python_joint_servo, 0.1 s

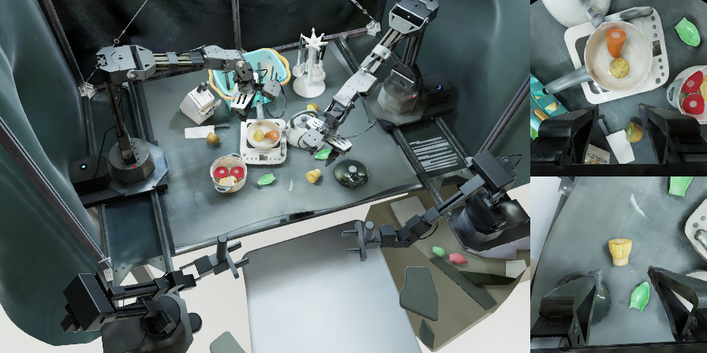R joints 26 6 24 -2 41 1, -183 -96 92, -14 29 -95, 89 45 1, 54. L joints 4 6 11 -4 68 37, 19 81 148, -5 -9 -99, -84 54 -1, 49. Camera -905 315 1212, 53 -17 -83, -30 -95 0
right.servo_j([0.457, 0.109, 0.417, -0.034, 0.712, 0.021])
right.gripper.move(0.054)
left.servo_j([0.068, 0.096, 0.195, -0.061, 1.188, 0.646])
left.gripper.move(0.049)

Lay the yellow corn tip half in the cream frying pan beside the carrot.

right.servo_j([0.457, 0.096, 0.425, -0.030, 0.714, 0.015])
left.servo_j([0.071, 0.103, 0.202, -0.060, 1.194, 0.649])
left.gripper.move(0.048)
